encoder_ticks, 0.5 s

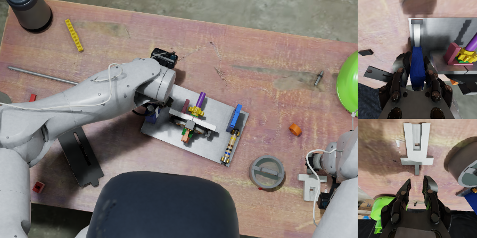R joints 25 -75 -105 -99 -111 10 -2, 303 -388 54, 0 0 -100, -8 100 0, 30. L joints 24 -72 -5 -72 13 39 -68, 411 82 75, -1 -1 -100, -23 -97 1, 29. Camera 181 -15 1303, 15 2 -99, 15 -99 0
2328,1198,850,927,783,2163,2027,30,2322,1234,1992,1229,2192,2493,1276,29

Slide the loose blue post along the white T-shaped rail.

2328,1198,850,927,783,2163,2027,29,2318,1221,1991,1254,2192,2482,1283,0
